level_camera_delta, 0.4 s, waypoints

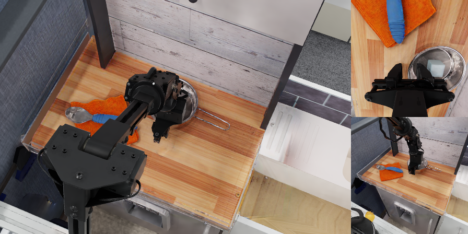R -21 831 348, -1 100 0, 28 0 96, 28. Camera 857, 0 92 40, 100 0 0

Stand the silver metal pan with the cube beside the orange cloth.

R497447493501500500501
